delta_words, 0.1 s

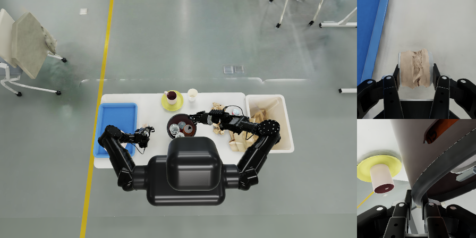R 80 1129 362, -71 64 29, -62 -36 -70, 15. L -246 1315 335, -9 84 54, 99 0 16, 49. Camera 1375, 0 96 29, 100 0 0

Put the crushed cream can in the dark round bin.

R right 0 tipaway 0 close 4 L right 25 up 68 away 20 cw 11 tipleft 1 close 42
